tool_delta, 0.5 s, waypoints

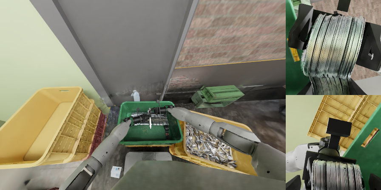R 65 701 329, -99 3 -10, -2 89 46, 77. L 62 717 287, 97 -4 25, 2 -97 -25, 39. Base. Camera 1345, 0 80 60, 100 0 0

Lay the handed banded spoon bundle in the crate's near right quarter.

R498501501500500501502 L500500500500500500461
